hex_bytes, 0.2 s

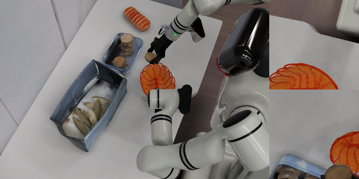R 65 1115 826, -47 88 -3, 12 3 -99, 49. L 89 1188 661, 5 88 47, -10 47 -88, 6. Camera 1227, 0 86 52, 100 0 0

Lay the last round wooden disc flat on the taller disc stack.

67A5B67F77E98B78194F1800800800800800800FFF
